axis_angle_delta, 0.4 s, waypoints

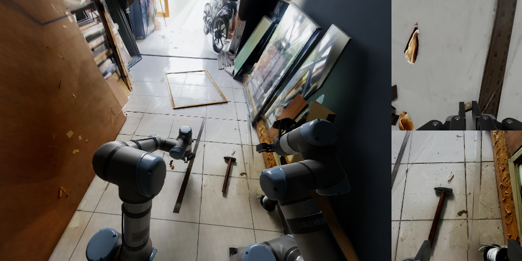R 377 -359 424, 46 0 -89, -1 -100 -1, 88. L 539 45 40, 0 0 -100, 0 -100 0, 12. Camera -80 -44 986, 70 4 -71, 9 -100 3

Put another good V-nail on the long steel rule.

left position: 0.5 -3.3 -2.2; gripper: 2.5
